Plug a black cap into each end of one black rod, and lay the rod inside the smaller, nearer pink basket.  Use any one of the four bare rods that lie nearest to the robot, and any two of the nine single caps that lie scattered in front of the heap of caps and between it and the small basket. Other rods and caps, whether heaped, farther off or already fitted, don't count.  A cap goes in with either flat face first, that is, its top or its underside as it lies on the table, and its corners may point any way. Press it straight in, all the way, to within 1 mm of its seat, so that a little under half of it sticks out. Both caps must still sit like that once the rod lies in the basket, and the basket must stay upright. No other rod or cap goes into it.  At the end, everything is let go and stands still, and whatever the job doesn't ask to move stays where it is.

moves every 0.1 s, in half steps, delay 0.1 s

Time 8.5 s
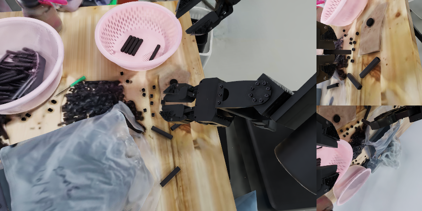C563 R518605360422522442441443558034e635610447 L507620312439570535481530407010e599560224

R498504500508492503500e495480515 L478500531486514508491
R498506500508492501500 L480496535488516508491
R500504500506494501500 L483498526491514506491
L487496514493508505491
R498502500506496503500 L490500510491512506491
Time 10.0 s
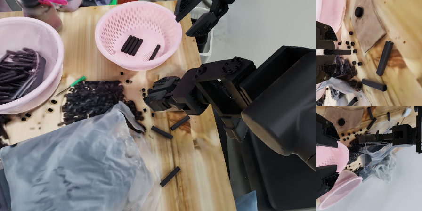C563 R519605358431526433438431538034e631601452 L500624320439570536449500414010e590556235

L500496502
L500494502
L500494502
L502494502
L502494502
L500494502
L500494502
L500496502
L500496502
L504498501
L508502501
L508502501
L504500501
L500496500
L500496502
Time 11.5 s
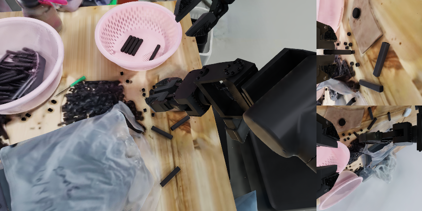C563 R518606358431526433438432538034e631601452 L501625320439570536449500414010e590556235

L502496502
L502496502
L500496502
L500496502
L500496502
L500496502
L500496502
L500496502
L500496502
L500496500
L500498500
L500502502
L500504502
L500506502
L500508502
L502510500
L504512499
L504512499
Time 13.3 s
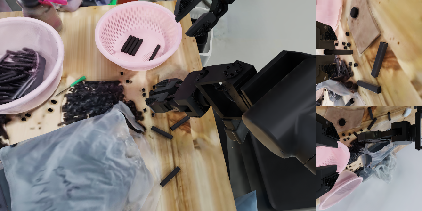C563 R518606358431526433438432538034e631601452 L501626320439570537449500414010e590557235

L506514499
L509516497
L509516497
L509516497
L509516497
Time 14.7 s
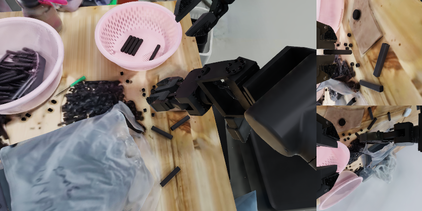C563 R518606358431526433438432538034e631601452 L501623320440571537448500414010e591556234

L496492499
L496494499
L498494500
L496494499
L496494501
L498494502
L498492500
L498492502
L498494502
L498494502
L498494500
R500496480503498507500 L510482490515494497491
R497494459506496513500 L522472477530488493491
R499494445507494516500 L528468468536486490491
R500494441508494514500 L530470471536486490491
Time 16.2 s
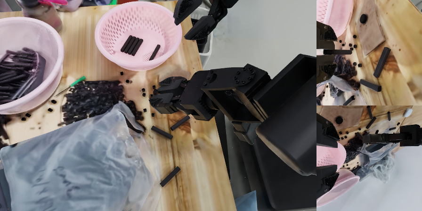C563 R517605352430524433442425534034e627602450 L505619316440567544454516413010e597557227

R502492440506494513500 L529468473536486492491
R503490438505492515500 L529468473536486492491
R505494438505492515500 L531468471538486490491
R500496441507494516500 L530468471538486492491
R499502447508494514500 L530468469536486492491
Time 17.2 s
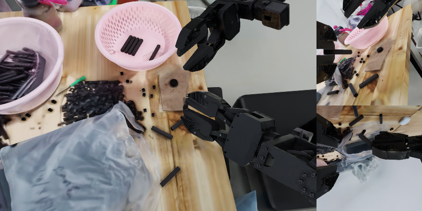C563 R517604329432515429461410518034e614608441 L519607303437544564481571432010e623567207

R498502475506496513500 L509484497532488493491
R501504482505496507500 L505492495519492495491
R500500486505496507500 L502494502521492496491
R498500486506496513500 L497492506530488493491
R500502486507494516500 L499498506536486490491
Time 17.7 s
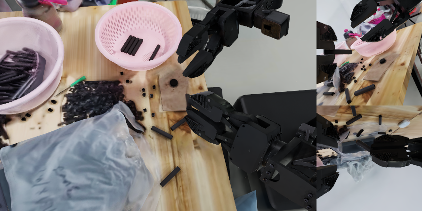C563 R516604325433512427470405512034e612609440 L520605303433532567490586449010e628570206

R502504488508494514500 L501498508536488490491
R500502490507494516500 L501500508534488490491
R500502490507494516500 L499500508534486490491
R499504492508496514500 L498500510536486490491
R499502492508496514500 L502500513536488490491
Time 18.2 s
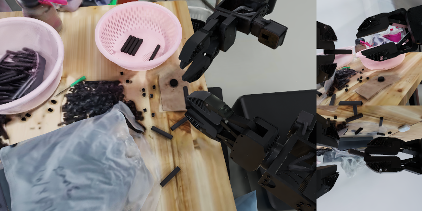C563 R517604322435508424482402504034e610608439 L520604305427516566502598479010e629574206

R500502490507494516500 L500500510536488490491
R497502491507494516500 L498498510536486490491
R499502496505496509500 L499498508519492493491
L501496506e504514503
L498492500e504510501
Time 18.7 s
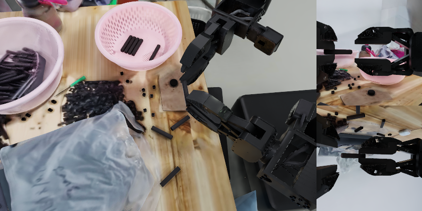C563 R517604320437506422492400499034e609607439 L520605306422508563510599500010e628578207

L500494500
L498496500
L498492500
L498492500
L498494500
L498494500
L498494500
L498494500
L498494500
L498494500
L498496500
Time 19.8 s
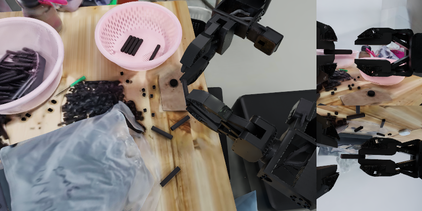C563 R517604320437506422492400499034e609607439 L520605307422507563510600500010e629579207

hold
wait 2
R499500494500500500493 L499498506
R500500490500500500493 L498500512
R500500486500500498495 L500500514
R500502486 L501500516
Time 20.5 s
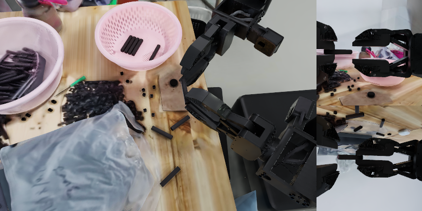C563 R517604319437506422492400499029e608607439 L519604308422507563509600501010e628579207

R501500484 L499500516
R500500488 L500502510
R501500496500500500472 L501502504
R500500500500502500472
R500500500498502500480
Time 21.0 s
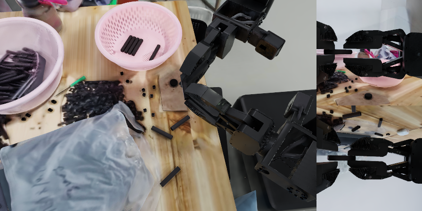C563 R517604317437506422492400499010e607608437 L519604310422507563510600500010e626580208

R500502500498500500491
R500502500500500500491
R500502500500500498491
hold
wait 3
L502498502502500502524
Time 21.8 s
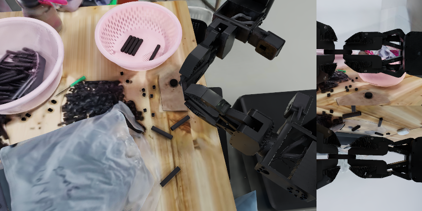C563 R517604317437506422492400499010e607609437 L519604310422507562510600500010e626580208

L502498502502500502524
L500500500500500500520
L499504496498500498509
L497504495
L497502495
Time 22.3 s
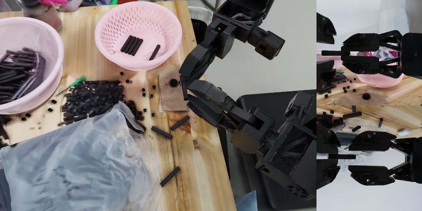C563 R517604317437506422491400499010e607609437 L520604311423506563509600501032e627580208

L497504495
L497504495
L504504464
L513502435
L514502419
R489510494513494508491 L493504434
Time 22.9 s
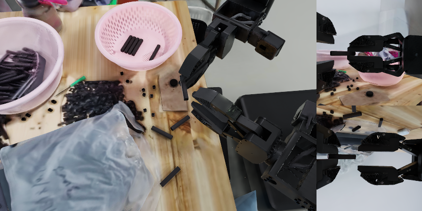C563 R517604317437506422491400499010e606608437 L523603303423506564509600501032e631578206

R476520488526488517491 L473506445
R463526491533486518491 L462502451
R461526491535486518491 L462500451
R461524491533486520491 L462500451
R463524491533486520491 L463502455
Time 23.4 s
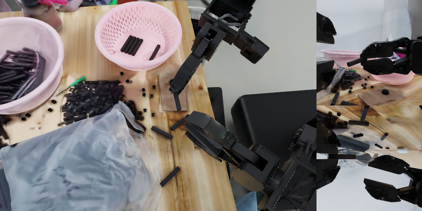C563 R511610313446518418509404473010e598603434 L516604292423507564509600501032e634575205

R463526491533488518491 L475502469
R461524491533488518491 L489500484
R465522492533486518491 L497500495
R468520496531486518491 L497500495
R478510498518492511491 L495500493
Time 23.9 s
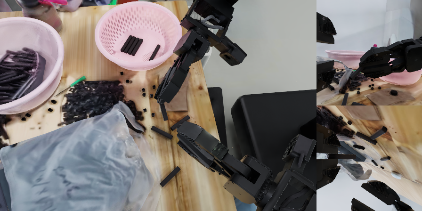C563 R504616310453533418529418450010e588596429 L514604289423507563509600501032e633575205

R484508501520492512491 L495500493
R488510500529488517491 L497500495
R487506502533486520491 L497502493
R489504502531486520491 L497502493
R491506505531486520491 L495502493
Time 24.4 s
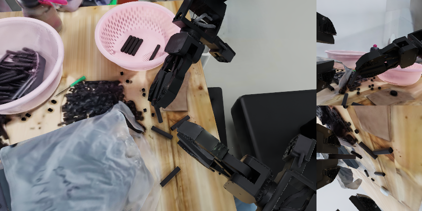C563 R502619310456544422543434438010e582590426 L514604289423507563509600501032e633575205

R491506505533486520491 L495502493
R491504505533486518491 L497502493
R491502503533486518491 L497502493
R491504505533488520491 L495502493
R491504505533486520491 L495502493
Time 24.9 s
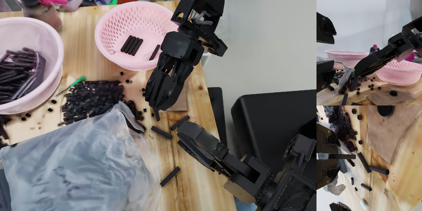C563 R501621310457559432562465430010e576581421 L514604289423506563509600501032e633575205

R493504503533486520491 L497502493
R491502503531486520491 L497502493
R493504503533486520491 L497502493
R493504505533486518491 L495502493
R493500503518492511491 L495502493
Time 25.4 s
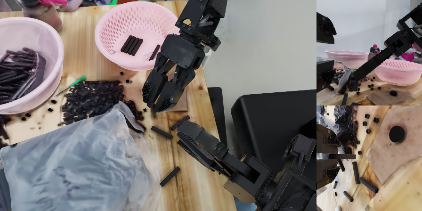C563 R501623311455569444574494433010e572574415 L514604289423506563509600501032e633575205

R493498505506498503491 L497502493
R495500505 L497502493
R493498505 L497502493
R495498503 L497502495
R495498503 L497502495
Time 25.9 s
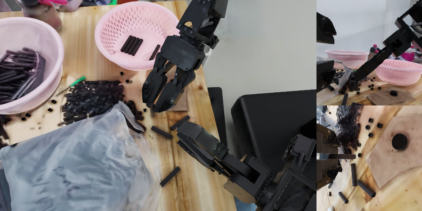C563 R500623311454571446576500435010e571572414 L513604288423507563509600501032e633575205

R495498503 L497502495
R495498503 L497502495
R495498503 L497500495
R497498504 L499500496
L499500496
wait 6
R501504504
R503508509
R505508509
R506508503
R505504497
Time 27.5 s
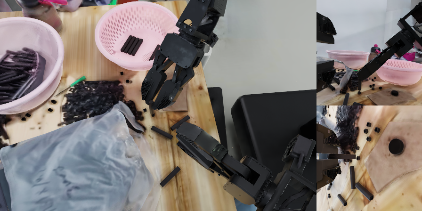C563 R500623313453571447575500434010e571572415 L513604288423507563509600501032e633575205

R503502496
R503502496
R503502496
R503502496
R503502496
R502502498
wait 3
R503502496
R505504497
R505504497
hold
hold
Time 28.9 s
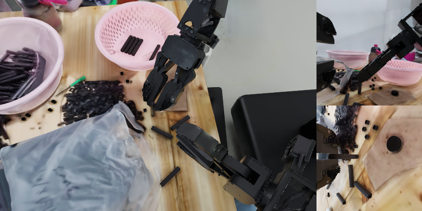C563 R500624312454571446576500435010e571573415 L513604288423507563509600501032e633575205

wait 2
R500500498
R500504500
R498506500
R500510502
R500510500
R502512502
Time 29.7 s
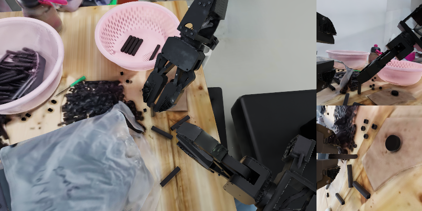C563 R500625312453570446576500434010e571573415 L513604288423507563509600501032e633575205

R506514503
R507516505
R507520505
R507518505
R507518507
